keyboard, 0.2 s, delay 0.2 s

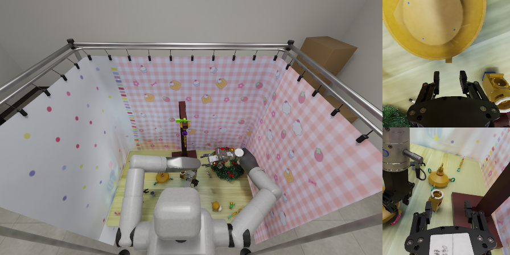R 94 958 579, -97 24 -7, -12 -24 96, 52. L 16 1089 465, 0 100 0, -93 0 37, 32. Camera 1173, 1 72 69, 100 -1 0

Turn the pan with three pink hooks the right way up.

L> f17 s1 x4
